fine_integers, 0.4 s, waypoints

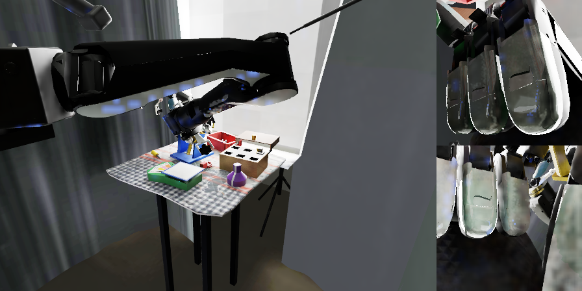R 394 -14 130, 2 87 -50, -92 -18 -35, 11, tips 52 91 63, 57 58 69, 21 78 1, 33 77 -15, 45 76 -30. L 542 152 133, -26 -79 -55, 96 -17 -21, 12, tips 28 -99 67, 31 -62 74, 12 -85 1, 27 -83 -11, 43 -81 -24. Camera -200 -564 416, 75 55 -37, 59 -81 0
39408,-1413,12999,-18018,12074,6695,1057,5229,9099,6334,5731,5758,6936,2142,7843,130,3314,7662,-1459,4549,7604,-3026,54208,15161,13299,17728,16590,-11456,1237,2850,-9853,6711,3072,-6177,7374,1173,-8480,116,2746,-8310,-1129,4335,-8126,-2377

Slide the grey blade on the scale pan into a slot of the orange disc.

45278,-7,16628,-13235,8037,8125,0,5229,9100,6334,5731,5757,6937,2144,7843,131,3306,7660,-1464,4548,7604,-3027,54256,15088,13399,17788,16589,-11435,0,2839,-9883,6725,3067,-6237,7351,1171,-8480,114,2745,-8310,-1129,4331,-8125,-2381
